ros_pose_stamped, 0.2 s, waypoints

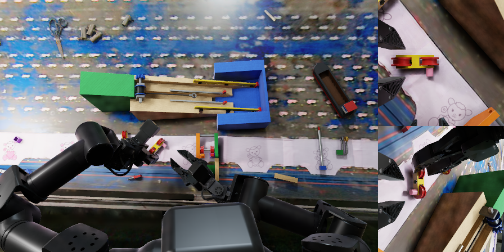R 291 111 61, 56 66 -51, 75 -67 -4, 33. L 313 217 38, 16 -15 -97, -66 -75 1, 45. Camera 153 -7 1102, 24 7 -97, 1 -100 -7
right_pose: {position: {x: 0.2908, y: 0.1108, z: 0.0610}, orientation: {x: -0.796, y: -0.345, z: -0.446, w: 0.220}}
right_gripper: {position: 0.0333}
left_pose: {position: {x: 0.3129, y: 0.2170, z: 0.0376}, orientation: {x: 0.929, y: -0.353, z: 0.104, w: 0.043}}
left_gripper: {position: 0.0449}

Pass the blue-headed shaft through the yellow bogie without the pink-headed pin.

right_pose: {position: {x: 0.2647, y: 0.0829, z: 0.0935}, orientation: {x: -0.807, y: -0.340, z: -0.431, w: 0.218}}
right_gripper: {position: 0.0341}
left_pose: {position: {x: 0.3109, y: 0.2218, z: 0.0677}, orientation: {x: 0.929, y: -0.353, z: 0.107, w: 0.042}}
left_gripper: {position: 0.0455}
